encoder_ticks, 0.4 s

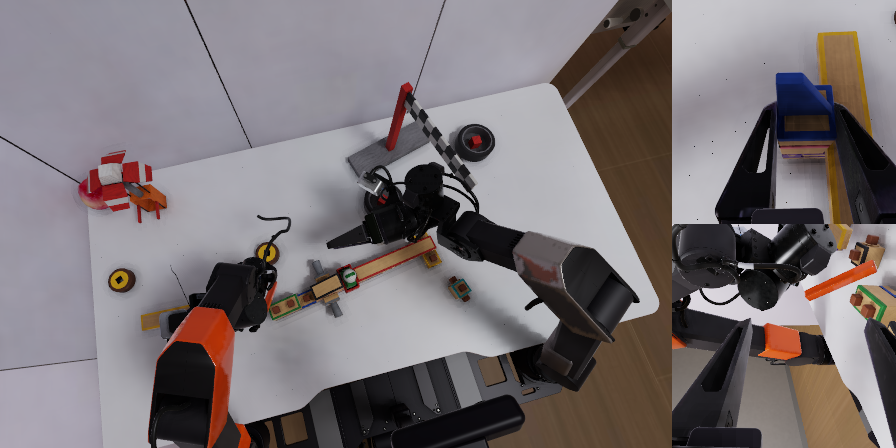R joints 33 115 -72 -24 56 63, 320 50 177, -3 98 -21, 14 -20 -97, 64. L joints -22 113 -67 69 56 -124, 256 381 83, 4 86 -51, 100 -5 0, 31. Camera 177 86 823, 27 -7 -96, -26 -97 0
2427,3357,1231,1773,2685,2762,64,1795,3336,1283,2833,2688,640,31

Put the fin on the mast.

2427,3357,1231,1773,2685,2762,65,1796,3345,1298,2806,2678,644,0
